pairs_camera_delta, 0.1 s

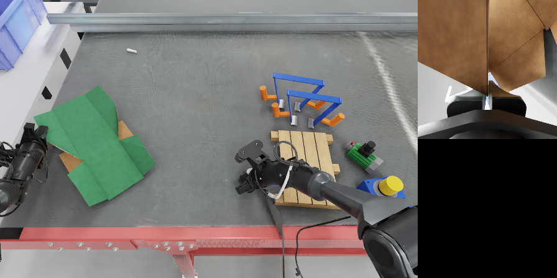R 124 110 806, -28 15 95, -82 47 -32, 36. L -492 -25 802, -9 -69 72, -27 71 65, 3. Camera 746, -1 -57 -82

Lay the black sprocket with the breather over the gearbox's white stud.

R: position x=+19 y=-11 z=-26 rotation rx=-0.7 ry=+1.4 rz=+1.9 grip=-36 | L: position x=+29 y=-10 z=+5 rotation rx=+0.4 ry=+1.9 rz=+2.8 grip=-3
